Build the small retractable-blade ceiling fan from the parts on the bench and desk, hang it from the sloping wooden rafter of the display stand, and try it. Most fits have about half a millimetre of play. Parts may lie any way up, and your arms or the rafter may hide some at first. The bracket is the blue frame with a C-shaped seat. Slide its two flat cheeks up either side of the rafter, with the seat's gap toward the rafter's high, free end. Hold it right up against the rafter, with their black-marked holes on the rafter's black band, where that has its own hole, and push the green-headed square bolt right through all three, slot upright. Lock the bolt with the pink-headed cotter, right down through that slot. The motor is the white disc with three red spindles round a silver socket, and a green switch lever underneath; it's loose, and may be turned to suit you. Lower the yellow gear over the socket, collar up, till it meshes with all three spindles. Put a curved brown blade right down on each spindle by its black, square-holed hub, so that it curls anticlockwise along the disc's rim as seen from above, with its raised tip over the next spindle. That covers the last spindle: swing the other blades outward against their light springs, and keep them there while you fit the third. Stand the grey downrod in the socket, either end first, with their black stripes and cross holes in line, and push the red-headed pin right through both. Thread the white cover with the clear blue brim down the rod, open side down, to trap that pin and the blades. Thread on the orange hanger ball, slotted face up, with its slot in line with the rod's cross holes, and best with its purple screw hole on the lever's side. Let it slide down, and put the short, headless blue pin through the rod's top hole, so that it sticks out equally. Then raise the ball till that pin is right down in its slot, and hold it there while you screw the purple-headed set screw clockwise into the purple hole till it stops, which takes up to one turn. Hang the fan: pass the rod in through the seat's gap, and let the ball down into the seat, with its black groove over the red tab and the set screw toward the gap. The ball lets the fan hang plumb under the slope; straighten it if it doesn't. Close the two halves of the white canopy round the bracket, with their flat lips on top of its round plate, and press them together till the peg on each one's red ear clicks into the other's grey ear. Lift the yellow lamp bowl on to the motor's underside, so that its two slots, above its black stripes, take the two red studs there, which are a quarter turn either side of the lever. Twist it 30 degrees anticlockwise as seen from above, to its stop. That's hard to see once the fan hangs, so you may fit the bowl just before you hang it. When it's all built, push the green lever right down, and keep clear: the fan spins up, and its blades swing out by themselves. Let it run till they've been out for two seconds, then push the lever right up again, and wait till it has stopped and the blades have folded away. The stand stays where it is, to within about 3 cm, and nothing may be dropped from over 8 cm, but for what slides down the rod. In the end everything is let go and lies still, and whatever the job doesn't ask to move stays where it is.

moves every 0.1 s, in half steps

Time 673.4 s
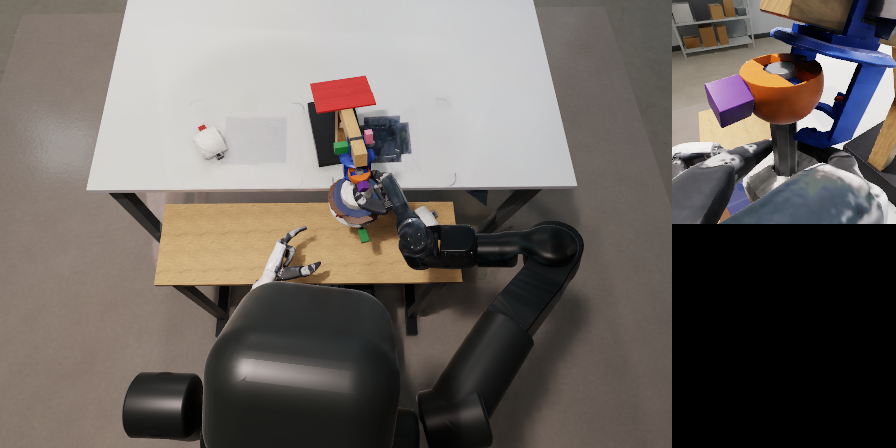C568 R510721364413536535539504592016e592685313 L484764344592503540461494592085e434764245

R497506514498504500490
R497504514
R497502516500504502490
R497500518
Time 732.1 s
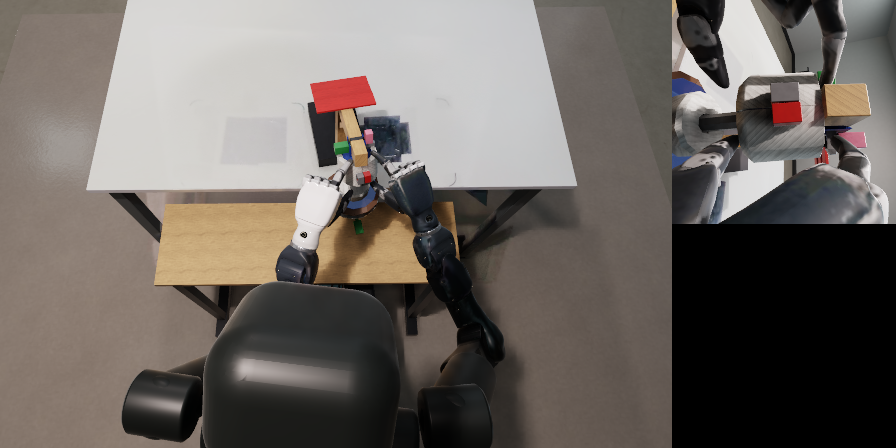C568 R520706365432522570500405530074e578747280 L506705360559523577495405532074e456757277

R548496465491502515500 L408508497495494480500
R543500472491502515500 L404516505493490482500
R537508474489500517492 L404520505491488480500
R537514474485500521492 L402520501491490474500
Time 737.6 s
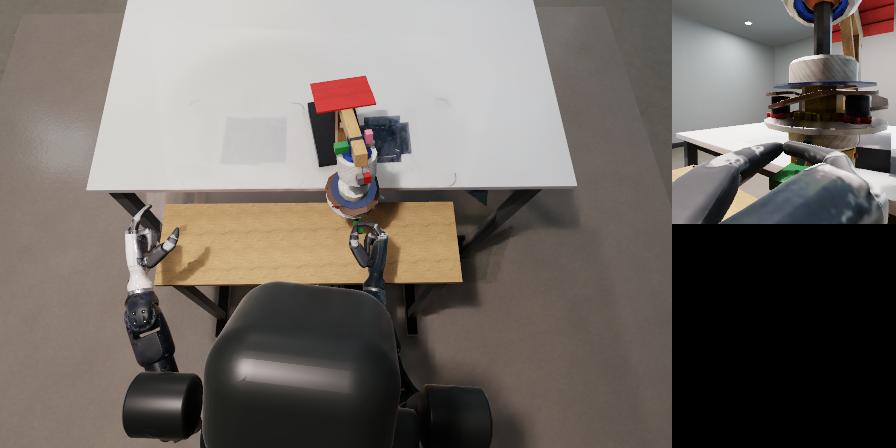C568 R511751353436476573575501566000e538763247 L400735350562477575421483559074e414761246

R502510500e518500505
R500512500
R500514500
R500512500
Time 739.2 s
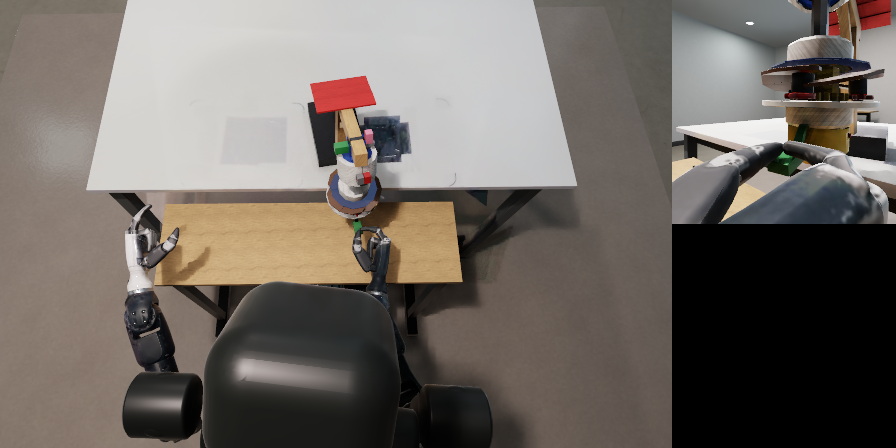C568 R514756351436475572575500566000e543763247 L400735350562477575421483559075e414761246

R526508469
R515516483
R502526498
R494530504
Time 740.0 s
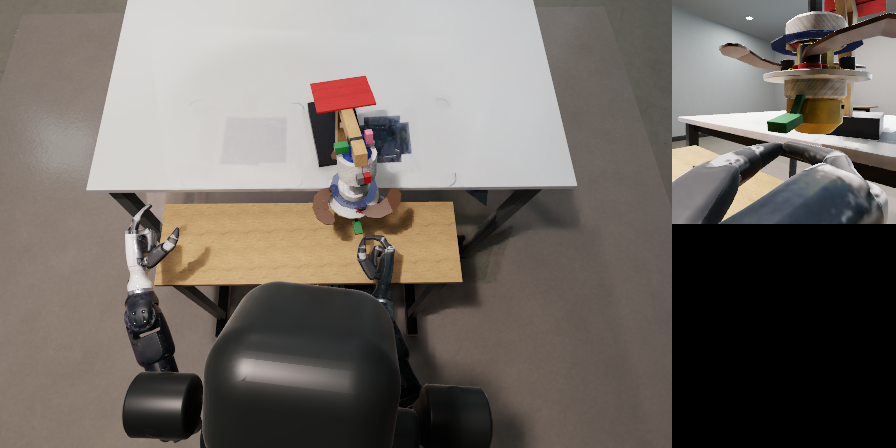C568 R517763349435477573575500566000e545763245 L400736350562477575421483559075e414761246

R496510502
R496514502
R496512504
R496508502
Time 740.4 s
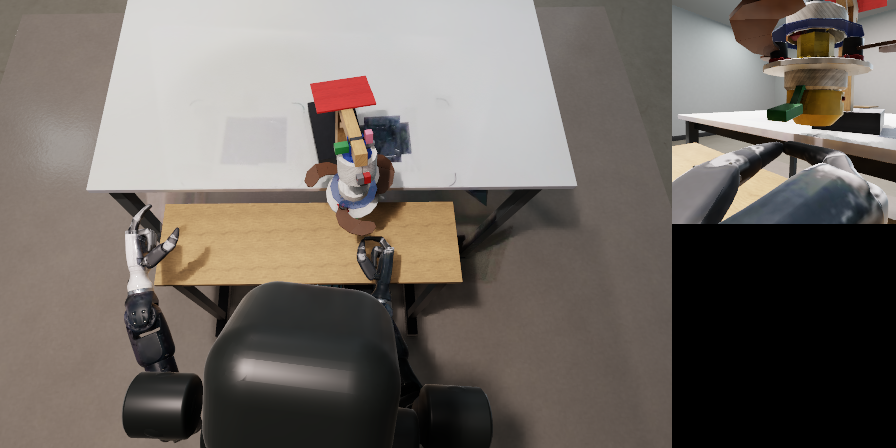C568 R516766350435477573575500567000e544763246 L400736350562477575421483559075e414761246

R496502502
hold
hold
hold
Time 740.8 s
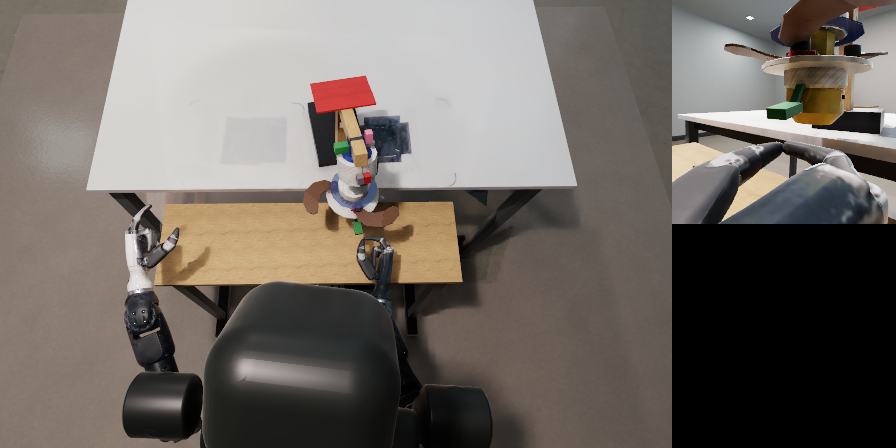C568 R516766350435477573575500567000e544763246 L400736350562477575421483559075e414761246

hold
hold
hold
hold
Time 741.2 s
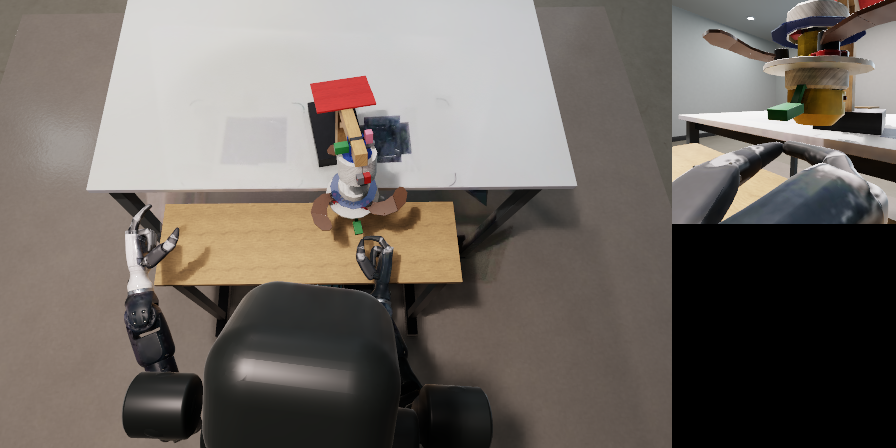C568 R516766350435477572574500567000e544763247 L400736350562477575421483559075e414761246

hold
hold
hold
hold
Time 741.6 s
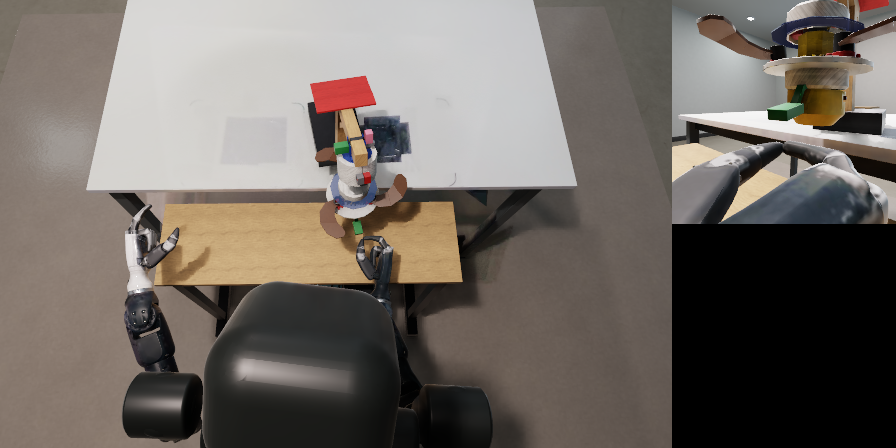C568 R516766350435477572574500567000e544763247 L400736350562477575421483559075e414761246

hold
hold
hold
hold
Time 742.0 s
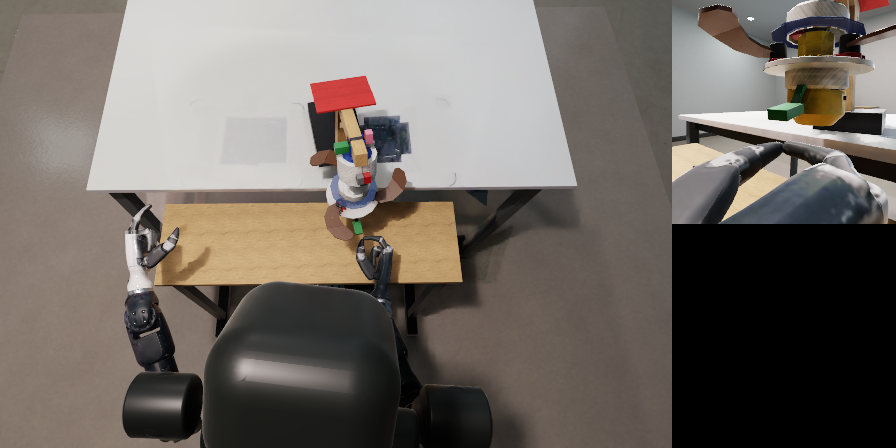C568 R516766350435477572574500567000e544763247 L400736350562477575421483559075e414761246

hold
hold
hold
hold
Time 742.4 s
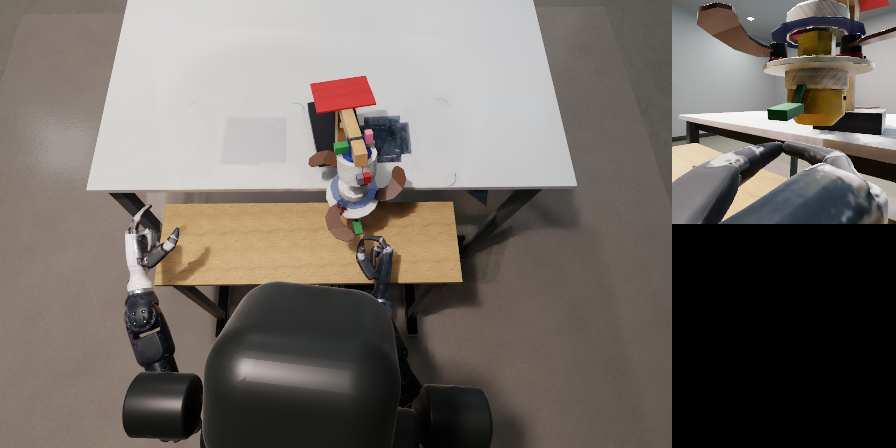C568 R516766350435477572574500567000e544763247 L400736350562477575421483559075e414761246

hold
hold
hold
hold
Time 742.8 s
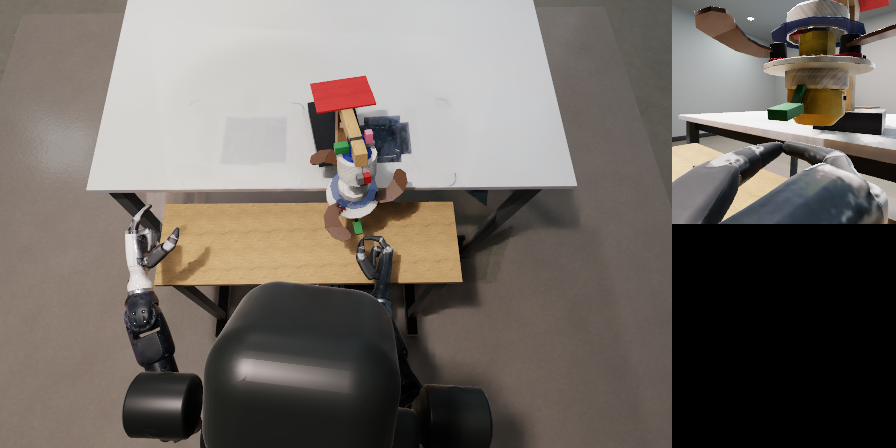C568 R516766350435477572574500567000e544763247 L400736350562477575421483559075e414761246

hold
hold
hold
hold
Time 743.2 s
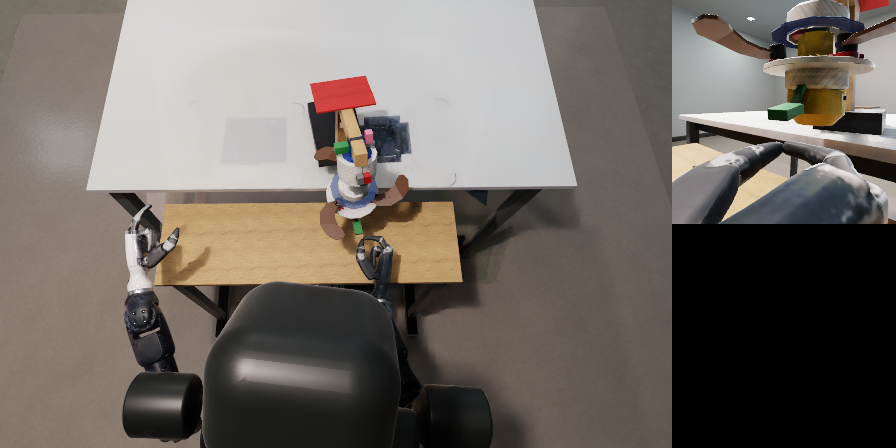C568 R516766350435477572574500567000e544763247 L400736350562477575421483559075e414761246

hold
hold
hold
hold
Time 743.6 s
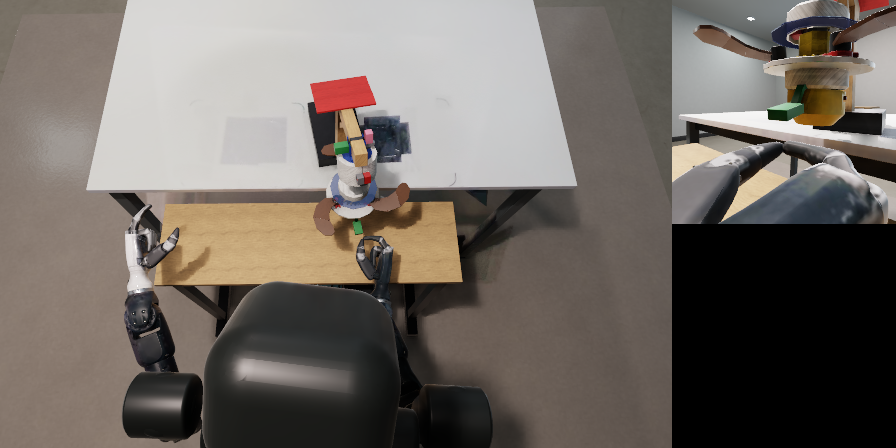C568 R516766350435477572574500567000e544763247 L400736350562478575421483559075e414761246

hold
hold
hold
hold
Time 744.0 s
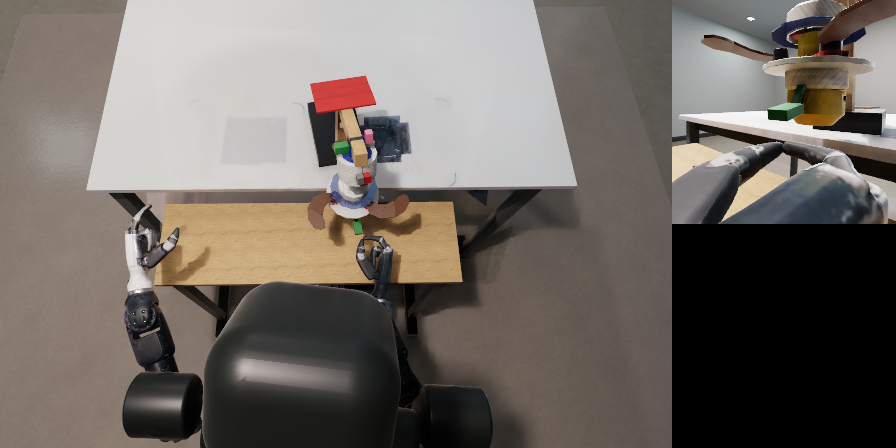C568 R516766350435476572574500567000e544763247 L400736350562478575421483559075e414761246

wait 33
R492498502
R486498507
R479496513
R477492517
R477492519
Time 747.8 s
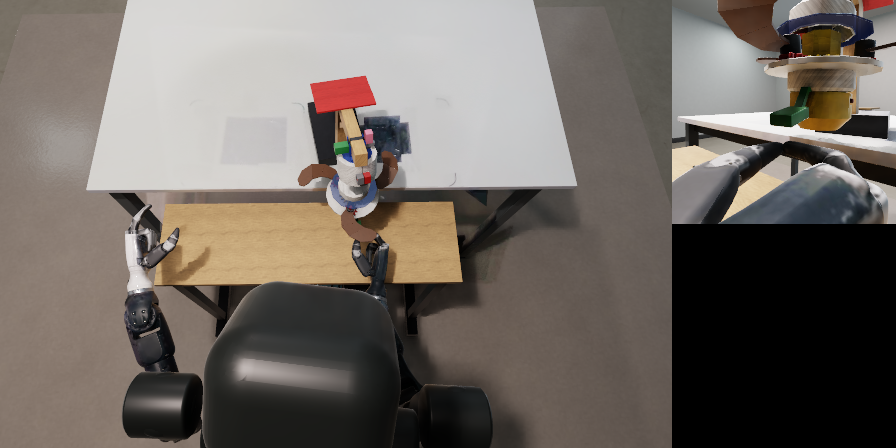C568 R513765352435476572574500567000e542763249 L400736350562478575421483559075e414761246

R479492521
R489490513
R498486502
R502480498
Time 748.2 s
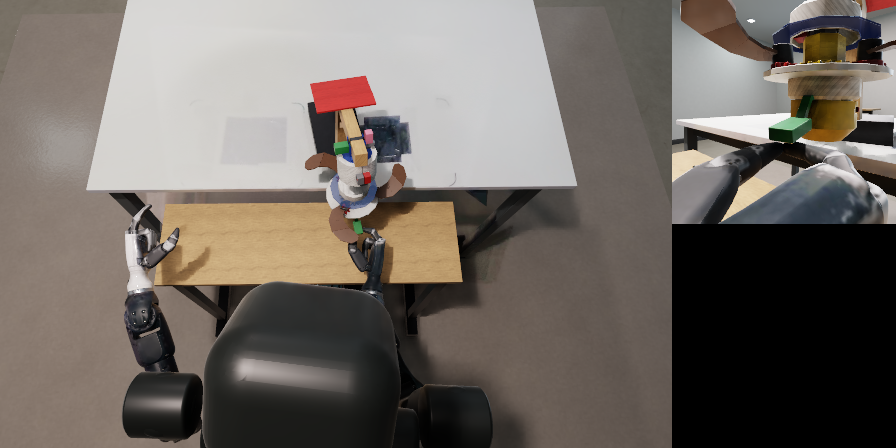C568 R511762354435476572574500567000e540763251 L400736350562478575421483559075e414761246

R502478498
R502476498
R502474498
R502484496
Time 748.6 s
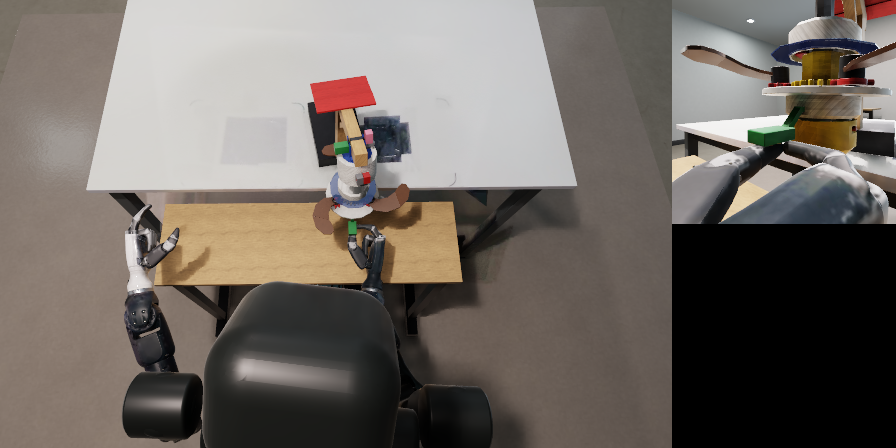C568 R510758354435476572574501567000e540763250 L400736350562478575421483559075e414761246

R502492496
R500496498
R500496498
R500496498
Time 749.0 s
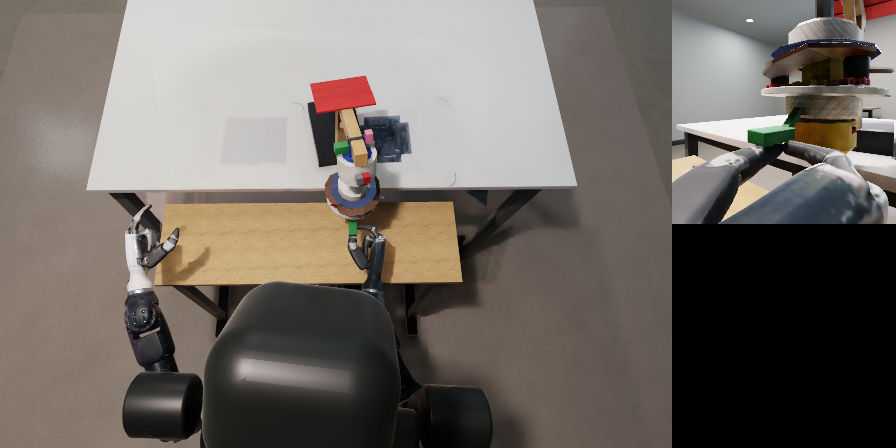C568 R511758354435476572574501567000e540763249 L400736350562478575421483559075e414761246

hold
hold
hold
hold
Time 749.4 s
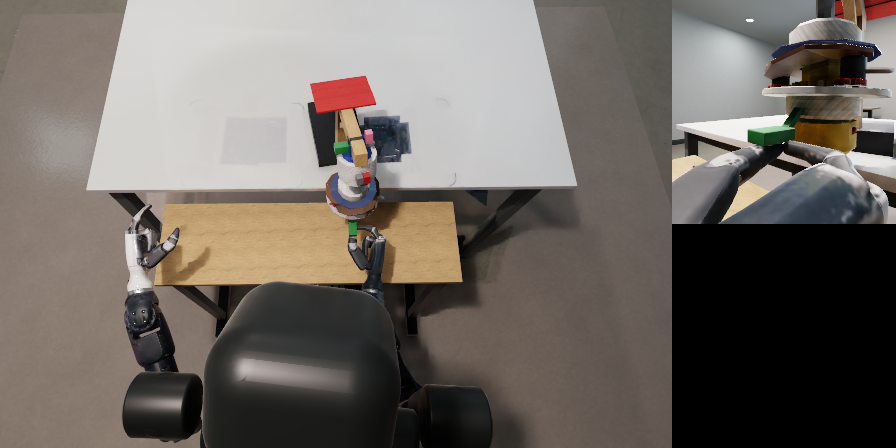C568 R511758354435476572574501567000e540763249 L400736350562478575421483559075e414761246

R504514496
R508528492
R506526494
R511524489
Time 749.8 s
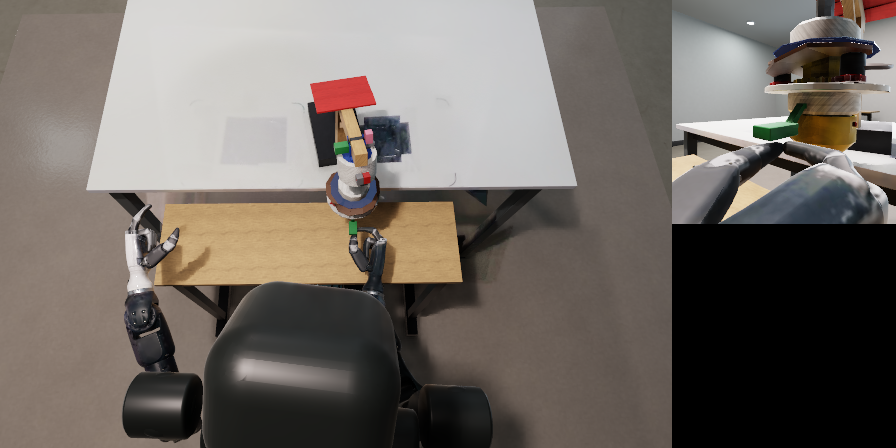C568 R511759353435475572575500567000e541763249 L400736350562478575421483559075e414761246

R515518483
R517520481
R515520483
R513516485
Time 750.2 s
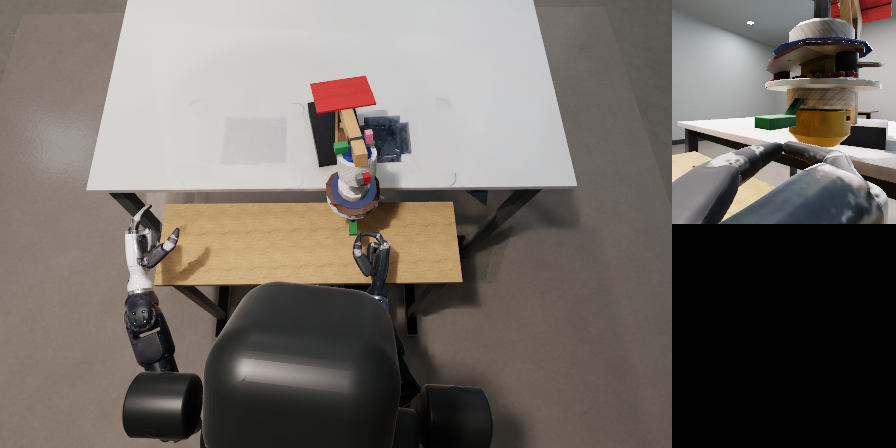C568 R514761351435475572575499567000e543763246 L400736350562478575421483559075e414761246

R513516487
R513516487
R513518487
R509516489
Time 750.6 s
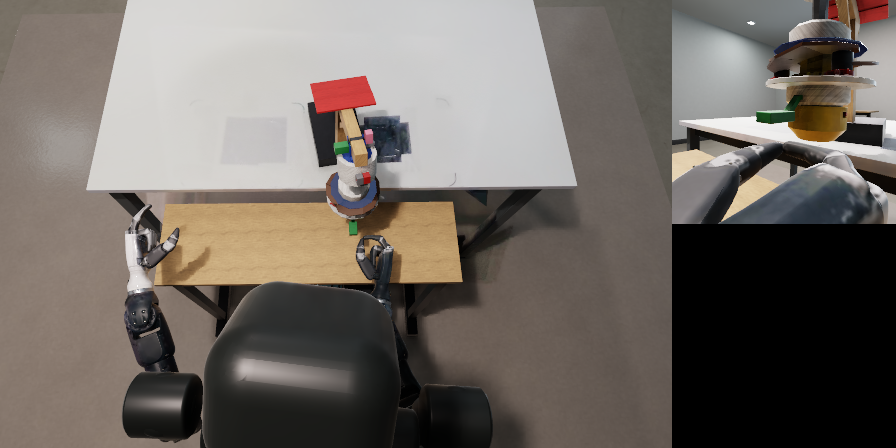C568 R516762349435475572575499567000e544763245 L400736350562478575421483559075e414761246

R506514494
R502510498
R502510498
R502510498
R502508498
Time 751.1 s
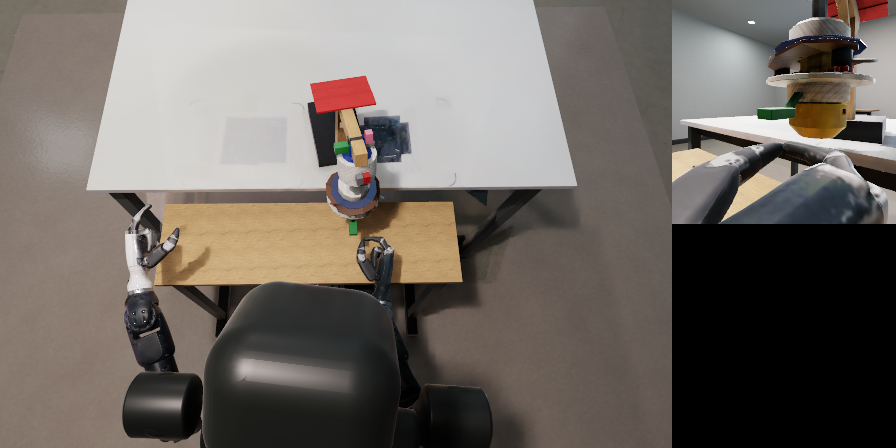C568 R516762348435475572574500567000e544763244 L400736350562478575421483559075e414761246

R500506498
hold
hold
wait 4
R528488499500502500500
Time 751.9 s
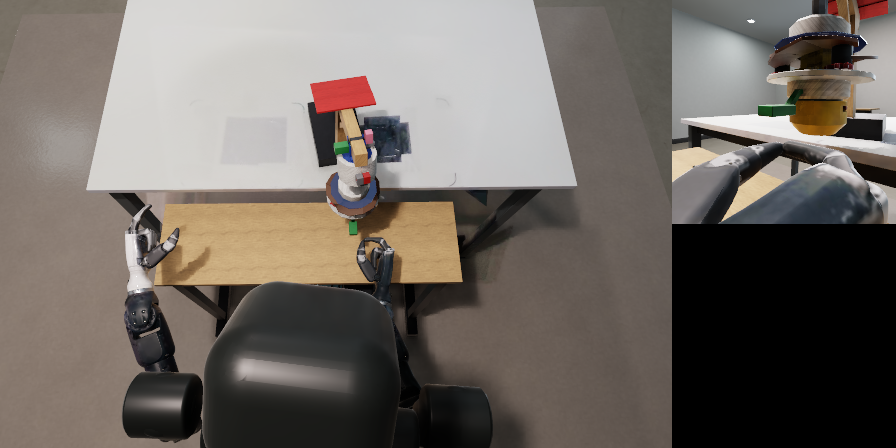C568 R517763348435476572574501567000e545763244 L400736350562478575421483559076e414761246

R556478495500504498500
R572474492502504494500
R574476490502504492500
R576474490501504490500
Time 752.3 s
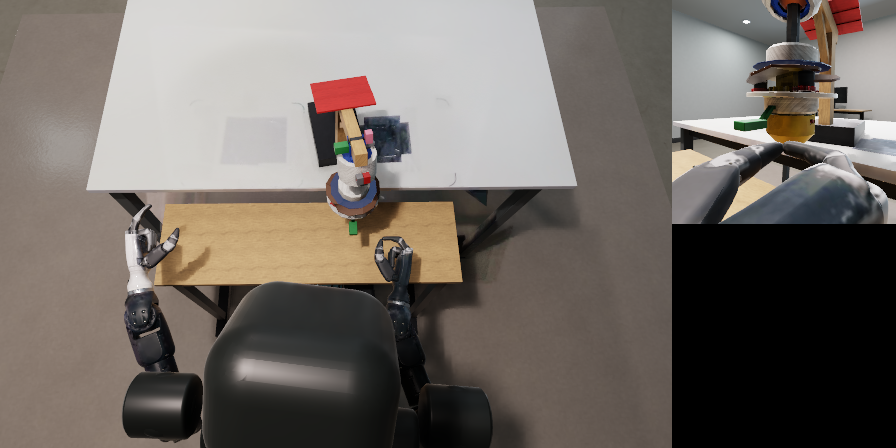C568 R529758347437476574576499565000e552762241 L400736350562478575421483559076e414761246

R572474492501504490500
R572474492501504490500e539492480
R572474492501504490500e537490480
R572474490502506492500
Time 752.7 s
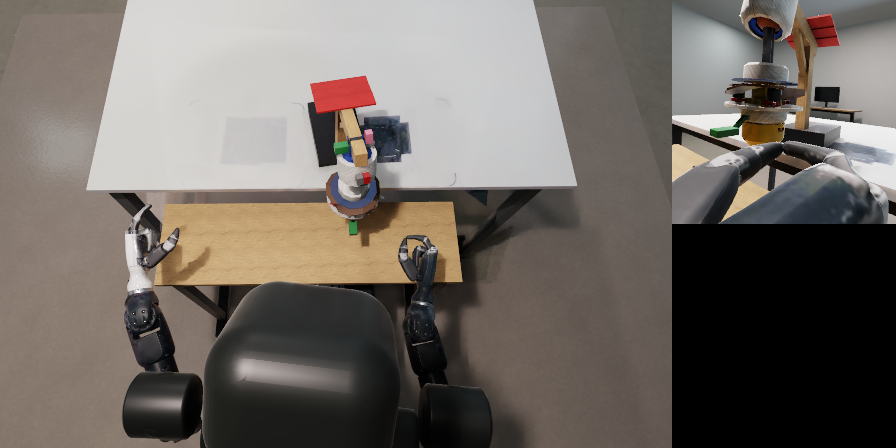C568 R543752346438478575578494562000e560760238 L400736350562478575421483559076e414761246

R570476490499504490500
R572474490499504488500
R572472490501504488500
R570474490501504488500
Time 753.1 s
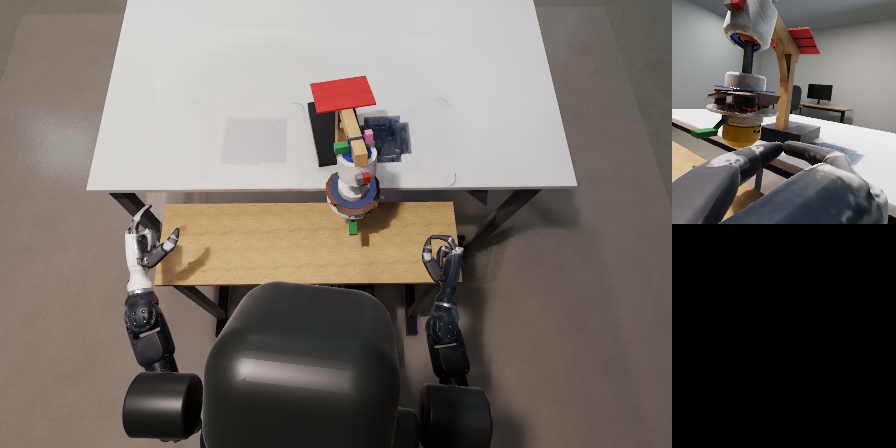C568 R556747344439481577579489560000e569758235 L400736350562478575421483559076e414761246

R572474490501506488500e535484486
R570474490501506490500e531484488
R568474492502504492500
R568474492500502492500
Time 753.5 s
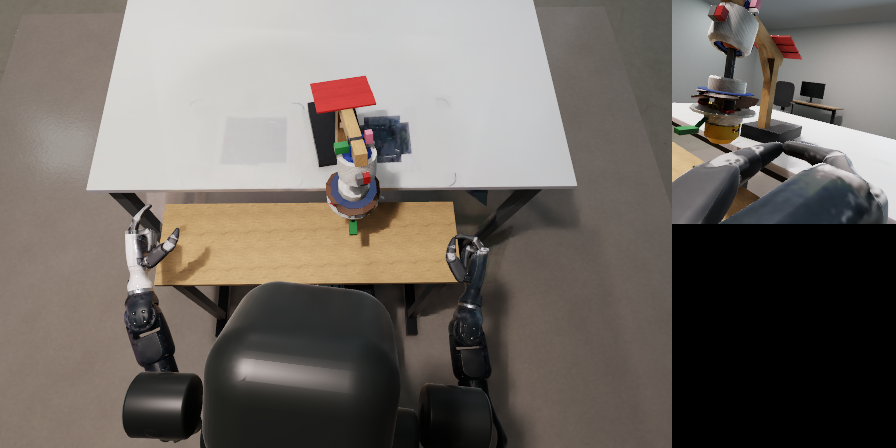C568 R569742343441483579581484557000e575755233 L400736350562478575421483559076e414761246

R566472493499504490500
R542482496500502492500
R532488496e510494495
R532488496500502496500e506496498
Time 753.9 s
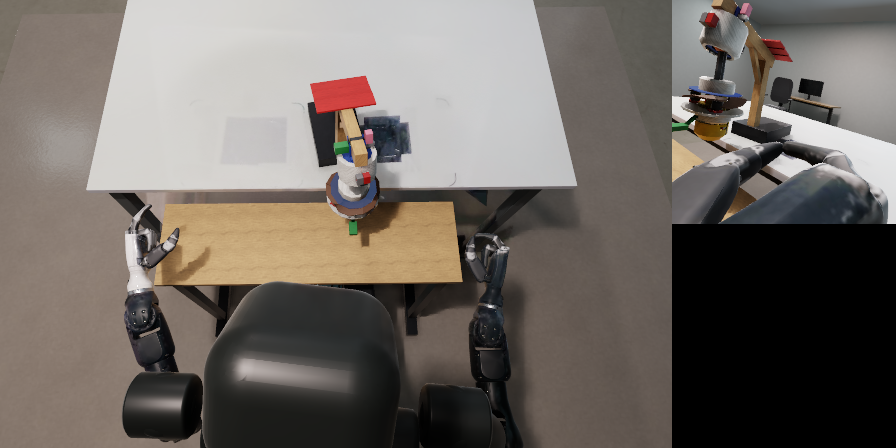C568 R579738342441485579581480556000e581751232 L400736350562478575421483559076e414761246

R534490496
R526494497
R522494499
R520494499
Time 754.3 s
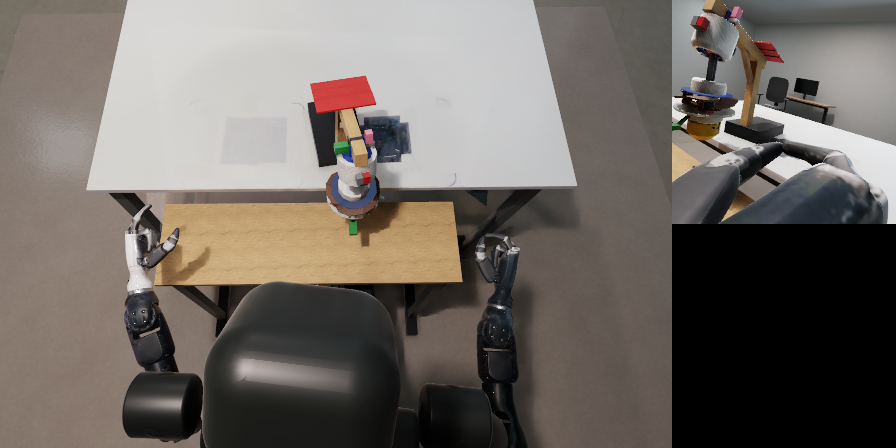C568 R583737341442485580581481555000e583750232 L400736350562478575421483559076e414761246

R516494499500500498500
R516494499e498502500
R516494497502502498500e494504500
R514496499
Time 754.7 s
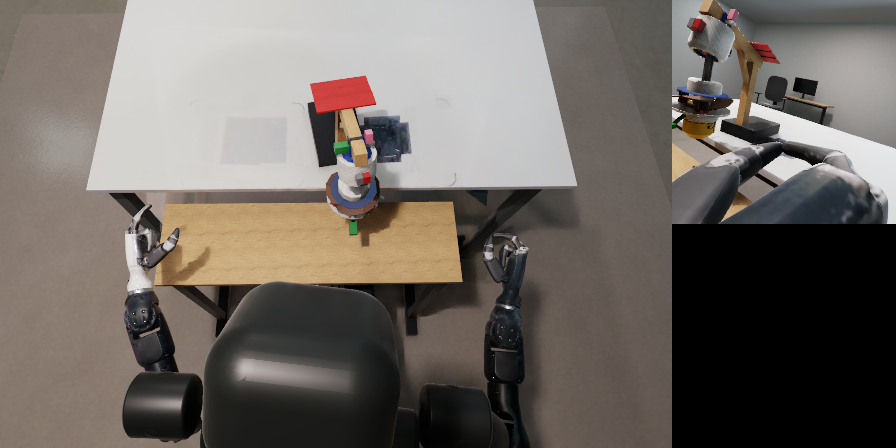C568 R587735341443486581581479554000e584750231 L400736350562478575421483559076e414761246

R504500500
hold
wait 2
R500498500500500498540
R500500500500500498540
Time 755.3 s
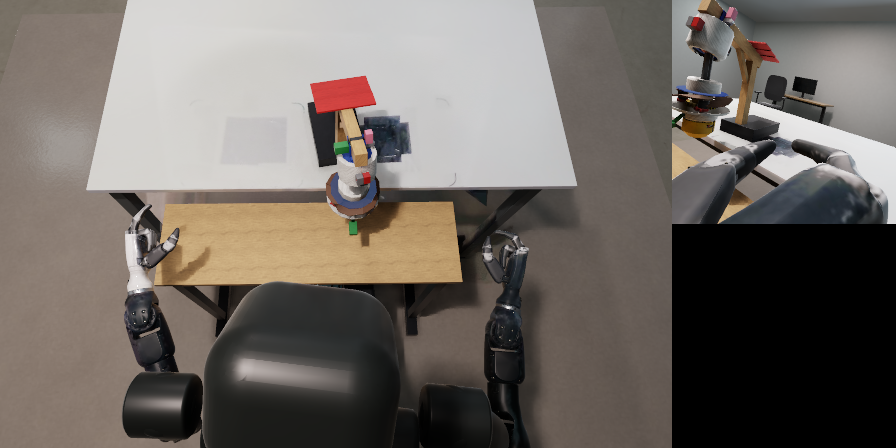C568 R587736341443486581581479554021e584750231 L400736350562478575421483559076e414761246

R500500500500500500540
R500500500500500500530
R500500500500500500521
R500500500500500500509
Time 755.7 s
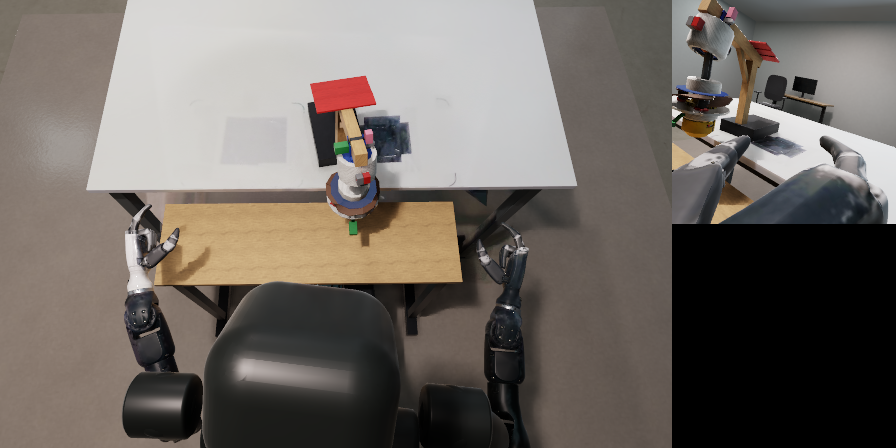C568 R587736341443486581581479554057e584750231 L400736350562478575421483559076e414761246

hold
hold
hold
hold
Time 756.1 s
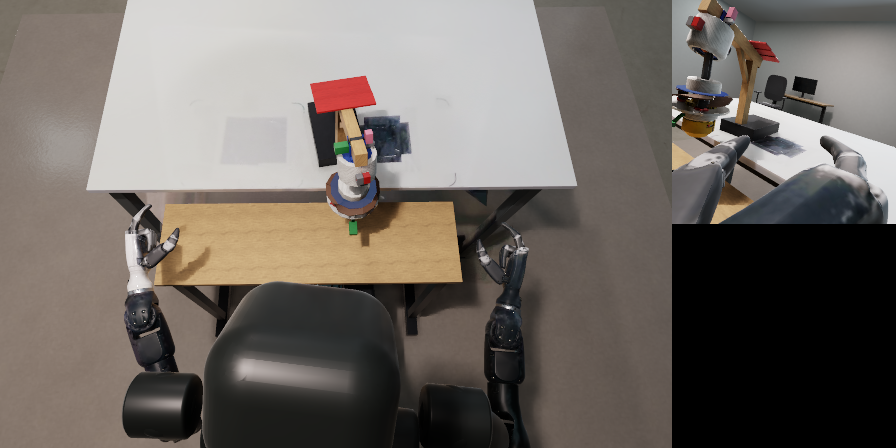C568 R587736341443486581581479554058e584750231 L400736350562478575421483559076e414761246

hold
hold
hold
hold
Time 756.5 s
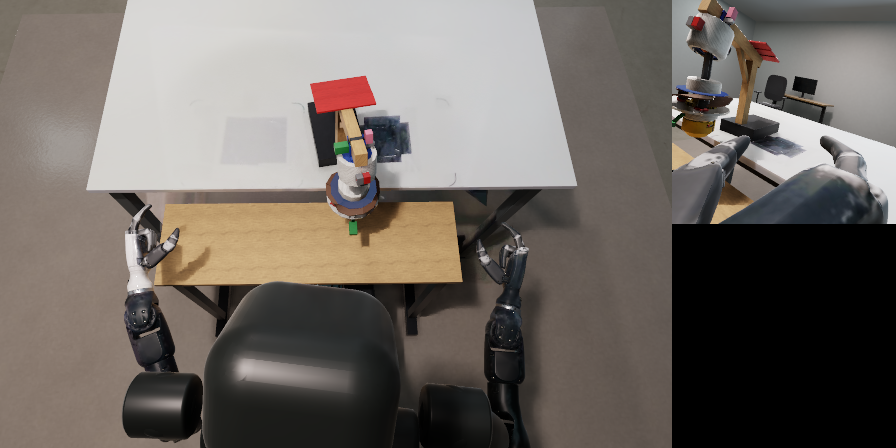C568 R587736341443486581581479554058e584750231 L400736350562478575421483559076e414761246

hold
hold
hold
hold
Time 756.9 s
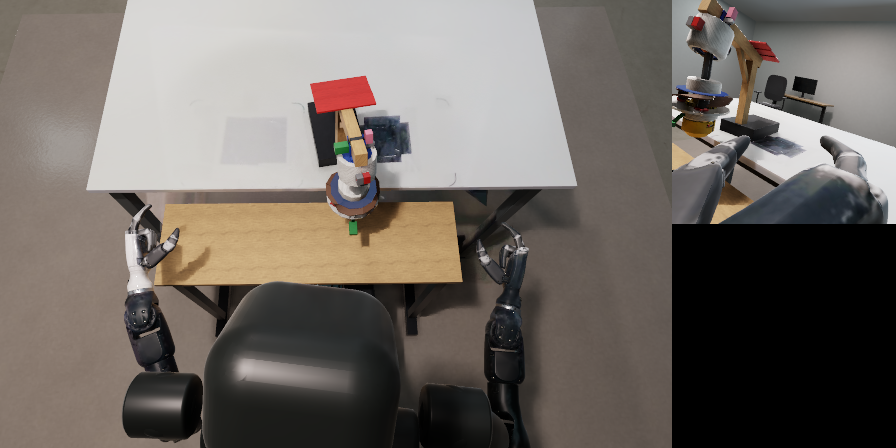C568 R587736341443486581581479554058e584750231 L400736350562478575421483559076e414761246

done
